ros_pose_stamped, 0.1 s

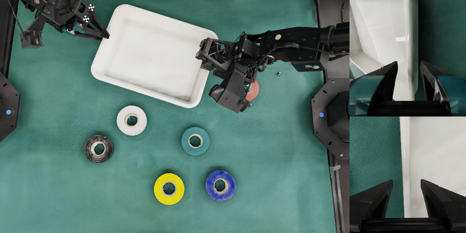R 118 -107 48, 14 38 -91, 29 87 41, 33. L 202 177 49, -22 -67 -71, 22 67 -71, 31. Camera -131 3 678, 19 -3 -98, 1 -100 3
right_pose: {position: {x: 0.1185, y: -0.1067, z: 0.0483}, orientation: {x: 0.157, y: 0.966, z: 0.204, w: 0.037}}
right_gripper: {position: 0.0326}
left_pose: {position: {x: 0.2018, y: 0.1766, z: 0.0492}, orientation: {x: -0.147, y: -0.912, z: 0.377, w: 0.062}}
left_gripper: {position: 0.0312}

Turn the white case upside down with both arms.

right_pose: {position: {x: 0.1155, y: -0.1034, z: 0.0405}, orientation: {x: 0.153, y: 0.967, z: 0.201, w: 0.036}}
right_gripper: {position: 0.0316}
left_pose: {position: {x: 0.2009, y: 0.1727, z: 0.0422}, orientation: {x: -0.149, y: -0.912, z: 0.376, w: 0.064}}
left_gripper: {position: 0.0309}
